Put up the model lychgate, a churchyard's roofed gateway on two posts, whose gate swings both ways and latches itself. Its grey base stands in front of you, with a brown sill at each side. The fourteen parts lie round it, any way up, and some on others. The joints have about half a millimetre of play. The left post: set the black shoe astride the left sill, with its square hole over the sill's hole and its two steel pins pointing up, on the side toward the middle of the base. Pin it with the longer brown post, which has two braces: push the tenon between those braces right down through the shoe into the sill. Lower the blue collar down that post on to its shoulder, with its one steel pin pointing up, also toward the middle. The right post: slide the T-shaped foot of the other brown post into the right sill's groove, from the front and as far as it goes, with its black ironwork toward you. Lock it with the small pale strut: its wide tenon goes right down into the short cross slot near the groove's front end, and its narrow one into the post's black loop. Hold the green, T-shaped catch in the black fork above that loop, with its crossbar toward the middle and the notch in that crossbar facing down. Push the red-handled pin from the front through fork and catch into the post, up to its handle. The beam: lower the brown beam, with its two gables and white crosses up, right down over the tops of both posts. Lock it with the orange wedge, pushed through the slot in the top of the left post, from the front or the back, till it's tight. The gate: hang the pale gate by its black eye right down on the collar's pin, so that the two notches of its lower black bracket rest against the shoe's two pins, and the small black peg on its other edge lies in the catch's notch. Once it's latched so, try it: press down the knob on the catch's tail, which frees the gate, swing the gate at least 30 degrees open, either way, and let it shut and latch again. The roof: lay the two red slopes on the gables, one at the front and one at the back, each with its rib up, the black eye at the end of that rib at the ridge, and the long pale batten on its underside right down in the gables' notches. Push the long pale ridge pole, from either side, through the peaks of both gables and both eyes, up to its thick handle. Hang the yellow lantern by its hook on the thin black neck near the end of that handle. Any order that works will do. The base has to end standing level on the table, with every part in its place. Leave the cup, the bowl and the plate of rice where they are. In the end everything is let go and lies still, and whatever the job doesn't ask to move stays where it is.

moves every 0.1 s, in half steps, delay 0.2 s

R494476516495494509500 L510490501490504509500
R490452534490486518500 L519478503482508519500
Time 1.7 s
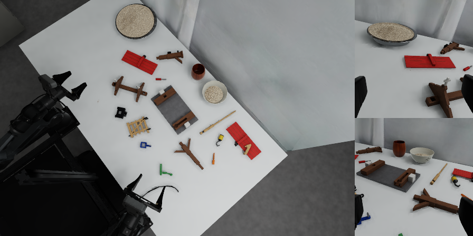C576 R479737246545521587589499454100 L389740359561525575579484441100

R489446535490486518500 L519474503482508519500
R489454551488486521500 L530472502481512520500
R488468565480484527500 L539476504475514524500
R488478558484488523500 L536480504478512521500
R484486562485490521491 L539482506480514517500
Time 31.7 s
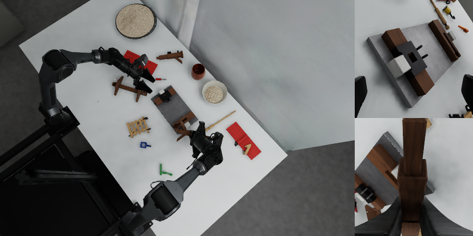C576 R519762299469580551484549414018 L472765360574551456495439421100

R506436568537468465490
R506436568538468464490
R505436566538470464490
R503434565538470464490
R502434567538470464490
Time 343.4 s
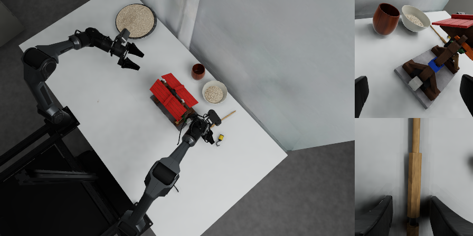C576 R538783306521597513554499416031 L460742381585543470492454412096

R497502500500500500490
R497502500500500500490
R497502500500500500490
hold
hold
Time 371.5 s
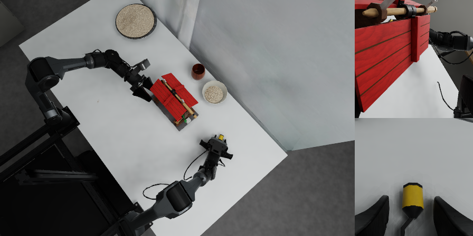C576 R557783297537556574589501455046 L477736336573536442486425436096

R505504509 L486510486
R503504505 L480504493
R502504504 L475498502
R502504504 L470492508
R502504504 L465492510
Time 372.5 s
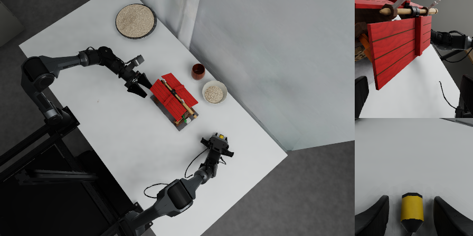C576 R558783299538555575589500455046 L471735342575536445487426434096

R498504499 L466506544511496499500
L469508553515496497500
R498504499 L473508551517498496500
L477510559518498494500
L480516564521500494500
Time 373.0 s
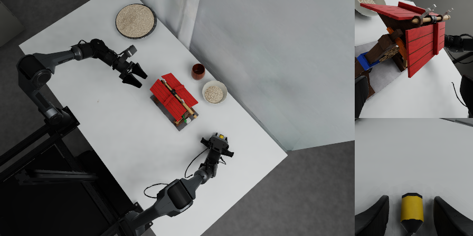C576 R558783299538555574589500454046 L465735355579539453490432428096

L484522557518500494500
L486528554518500497500
L490528546517498498500
L494528542514498499500
L496526533513498500500
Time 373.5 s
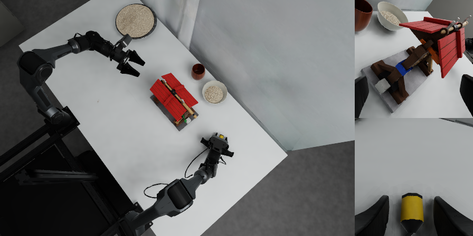C576 R558783299538555574589500454046 L462736369583540462490443418096

L495524527510498501500
L495522522507498501500
L493520518506498502500
L494520516
L497518513503498503500
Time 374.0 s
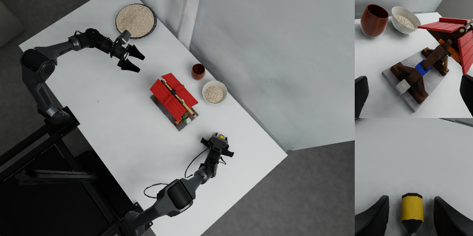C576 R558783299538555574589500454046 L461739377585541467490451413096

L495518512503498503500
L495518512506500502500
L495518509
L497516503
L497514497
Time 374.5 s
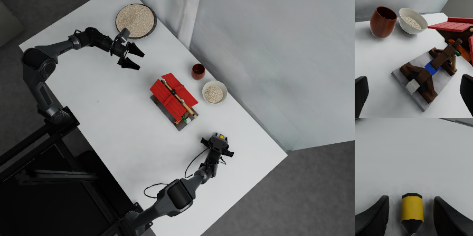C576 R558783299538555574589500454046 L461740381585542470491454412096

L497512495
L497512495
L498512493
L497512495
L497510495
L497508495
L498506496
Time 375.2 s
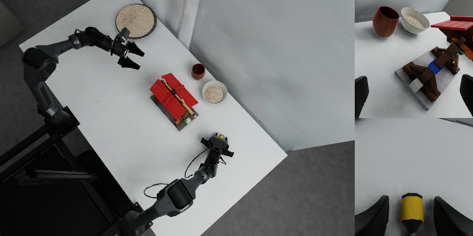C576 R558783299538555574589500454046 L461741381585543470491455411096

hold
hold
hold
hold
R500500500500500500460
R500500500500500500460
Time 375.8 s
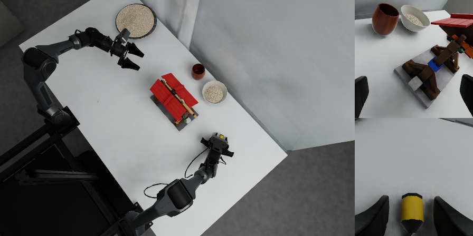C576 R558783299538555574589500454046 L460742381585543470491454411096

R501500498500500500469
R504500495499500502481
R504500495499502502481
R504500495499502502481
R504500495
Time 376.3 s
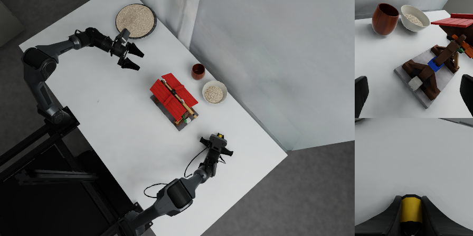C576 R557783300537555575590500456020 L460742381585543470491455411096

R503498497
hold
R503498497
R504498498
hold
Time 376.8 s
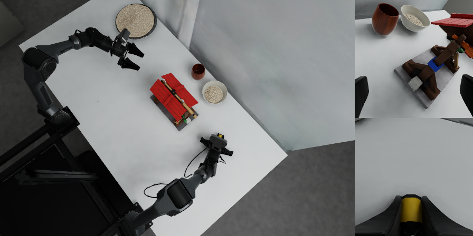C576 R557783300537555575590501456020 L460742381585543470491455411096

hold
hold
R500490500
R498480499
R497460500
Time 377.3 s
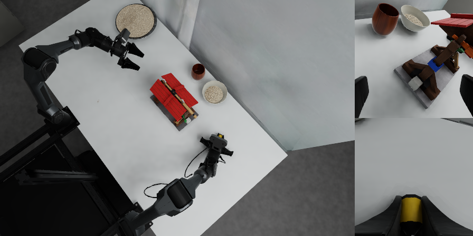C576 R557783300537555575590501456020 L460742381585543470491455411096

R496440505
R473434511495488491490
R451430519487478481490
R441440521481472473490
R438450521477472471490
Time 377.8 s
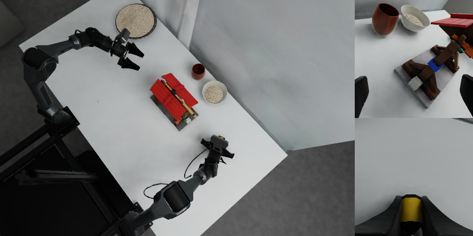C576 R557780296538561569589496454020 L460742381585543470491455411096

R446456518474472468490
R456460513474474468490
R462462508473476470490
R464464506473476470490
R465466505472478471490
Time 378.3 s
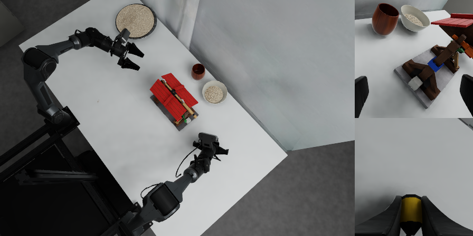C576 R548775294540570559592471473020 L460742381585543470491455411096

R466468503469476472490
R469470500469478474490
R469474497470478477490
R467476496468476479490
R467478496467476480490
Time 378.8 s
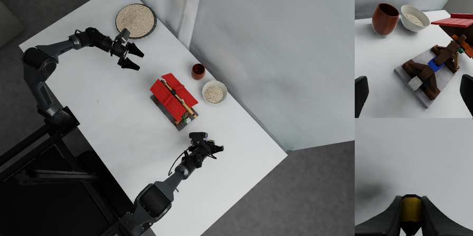C576 R544774289546577544587450496020 L460742381585543470491455411096

R467478493467476483490
R465480492467478486490
R465482489466476487490
R465484489466476490490
R463486488467476493490
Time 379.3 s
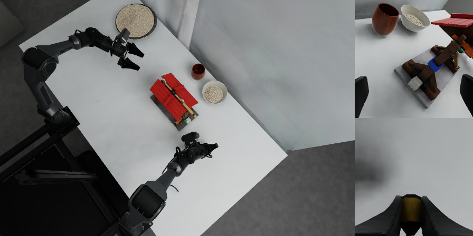C576 R539773283551582525579444525020 L460742381585543470491455411096

R463486488465476495490
R465488486464476496490
R465490486464476499490
R468490489466476500490
R469492490466474503490
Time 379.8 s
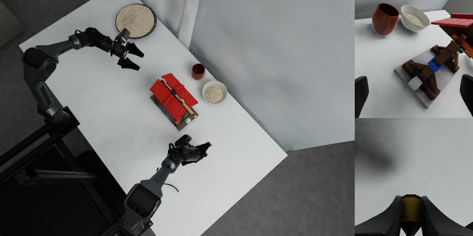C576 R534774275552585506571453552020 L460742381585543470491455411096

R471494494466474503490
R474498497465474505490
R478506498466474506490
R483510502469476506490
R488506508481480505490
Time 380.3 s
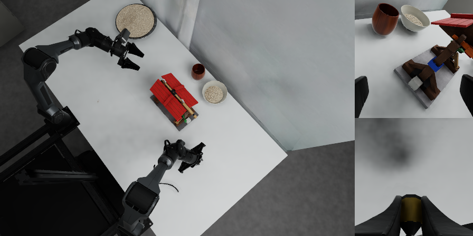C576 R529775268550585485563475573020 L460742381585543470491455411096

R493506515489484504490
R496508520493486505490
R499510523495488503490
R501510521495488503490
R501510521495488503490
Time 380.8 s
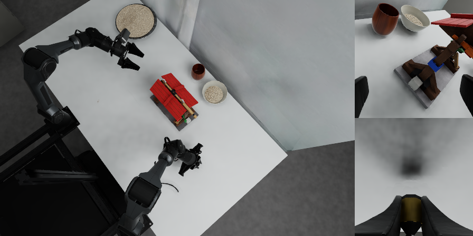C576 R528778264549583474557492582020 L460742381585543470491455411096

R501508521496488502490
R499504523500490500490
R500498526506492499490
R500494528507492498490
R498494530508492499490
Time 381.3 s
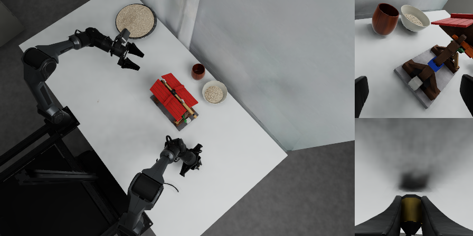C576 R528781263548582469554500584020 L460742381585543470491455411096

R498494530508492499490
R498494530508492499490
R498496527508494499490
R499498520507496501490
R500498513
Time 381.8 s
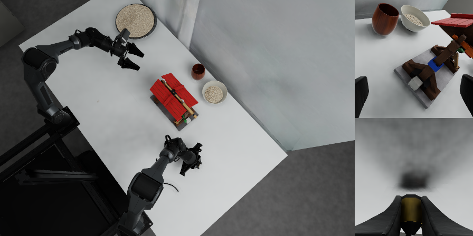C576 R528780264549582470553500585020 L460742381585543470491455411096

R501498506
hold
hold
hold
hold
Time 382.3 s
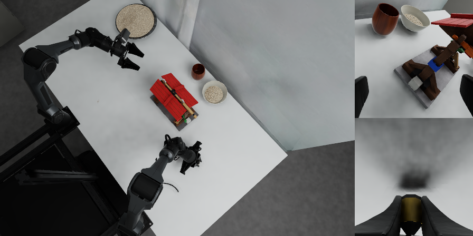C576 R528780266549583473551498586020 L460742381585543470491455411096

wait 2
R500506500
R501512498
R503516497
R503518497500502500490
R502522494
R501522493
R502518491
R502514491
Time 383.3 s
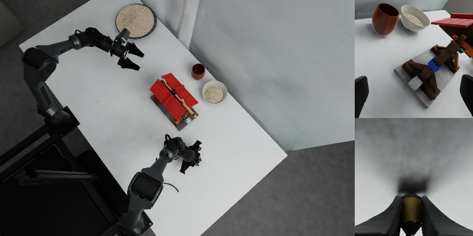C576 R528782267549583474551496586020 L460742381585543470491455411096

R501510490
R501510490
R501510490
R501510490
R501510490
R499510492
R498510490
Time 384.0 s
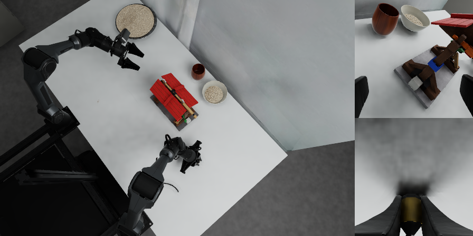C576 R529782267550583475551496586020 L460742381585543470491455411096

R496508492
R496508492
R496508492
R496508492
R498508493
R497508495
R497508495
R497508495
R497506495
R497506495
R497506495
R497506495
R497508495
R498504496
R500502497
R500502497500500500518
R500502497500500500518
R500504497499500502514
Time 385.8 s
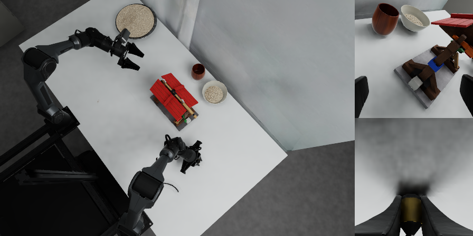C576 R529782267550583475550496586021 L460742381585543470491455411096

R496504499
R496504499
R496504499
R496502499
R494498501
R492494504
R491492505
R488488508503500500500
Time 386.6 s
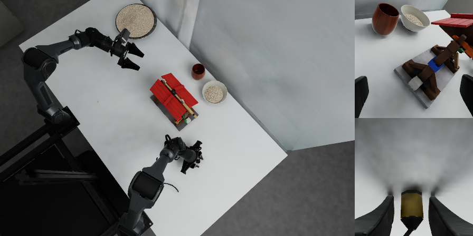C576 R529782267551582474550496587036 L460742381585543470491455411096

R479470516
R469452521
R463436526
R468418533504498495500
R467408512516502500500
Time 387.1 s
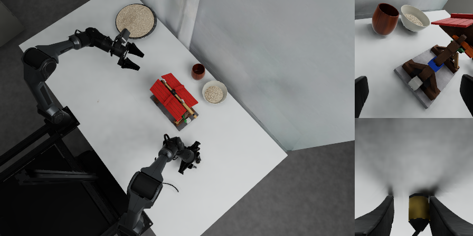C576 R525781266548583472552499585036 L460742381585543470491455411096

R465404492527508505500
R474420478539516504500
R489440473543520502500
R505460478545524496500
R514468483546528494500
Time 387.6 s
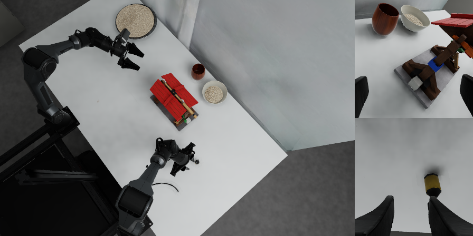C576 R517770263542588478558493581036 L460742381585543470491455411096

R517474488546530492500
R520478491547530490500
R521480494547530490500
R523480498547528490500
R523480501547528490506
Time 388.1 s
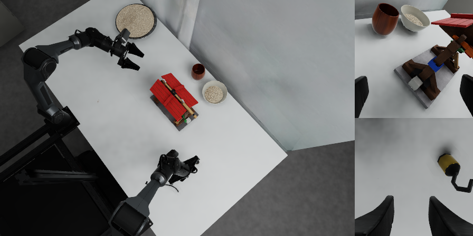C576 R518770254538592491575475561036 L460742381585543470491455411096

R522480502547528490505
R522482505546528492500
R522480508546528492500
R521480509546528492500
R519480511546526492500
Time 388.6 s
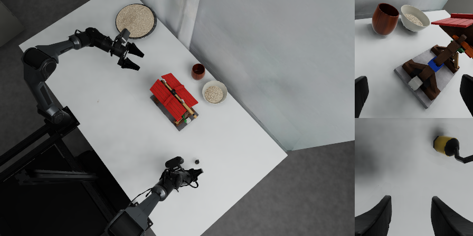C576 R519773250537593507587463533041 L460742381585543470491455411096

R517480514546526494505
R516478516546524494505
R515476520547524497500
R514476524547524497500
R514476527547524500500
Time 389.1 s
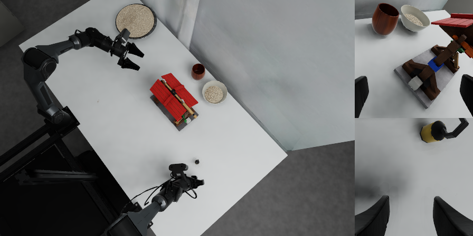C576 R520776247538590522592461501046 L460742381585543470491455411096

R513476529548524501500
R511476530547524503500
R509478533546520504500
R512478539546518504500
R515478541547518506500
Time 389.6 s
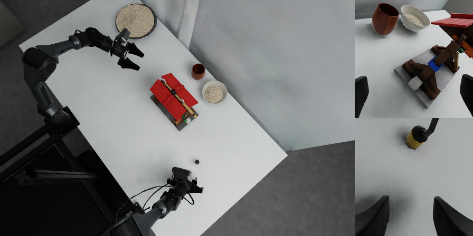C576 R519777249539584538591470471046 L460742381585543470491455411096

R519478549547516506500
R521480554547514506500
R520478545536508501500
R522478539525504498500
R523478535519502495500
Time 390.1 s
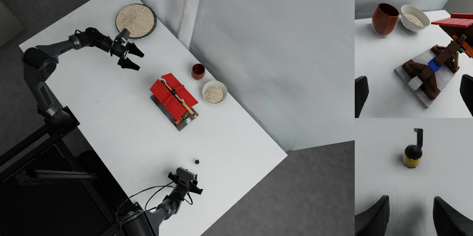C576 R520779254538575555587490452046 L460742381585543470491455411096

R525480536518500494500
R529476537518500491500
R531474538516498490500
R531472538516498490500
R529472537516498490500
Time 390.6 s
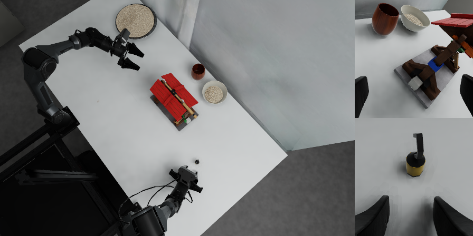C576 R520781258537571560585499448046 L460742381585543470491455411096

R527472536515498489500
R524470530512496489500
R521468528509496489500
R519468527507494488500
R518468525507494488500
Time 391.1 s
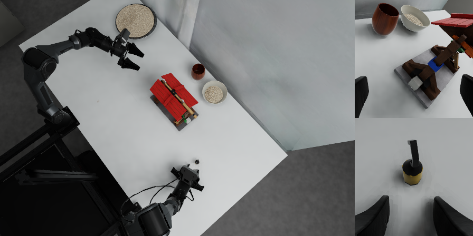C576 R522782260538569562584502446046 L460742381585543470491455411096

R518468523507494488500
R518468523507494488500
R515472520506496489500
R508478515504496493500
R504486508
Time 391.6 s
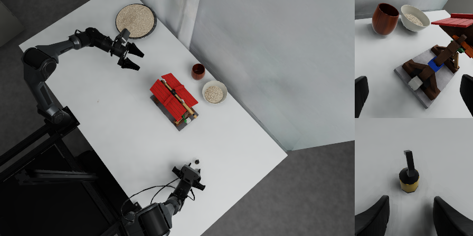C576 R524781261539567563584501446046 L460742381585543470491455411096

R502494504
hold
hold
hold
hold
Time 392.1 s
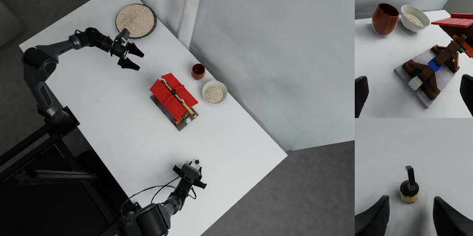C576 R525778263540565565585500448046 L460742381585543470491455411096

R503508505500496500500
R505514512500492500500
R505516512500492503500
R504518511500492503500
R504518511500494503500
R505520509500494503500
R505518509502494501500
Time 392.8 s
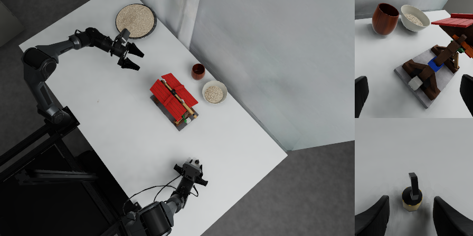C576 R526780266537564567588500452046 L460742381585543470491455411096

R504516508
R504514508
R502512504
R502508501
R501506498
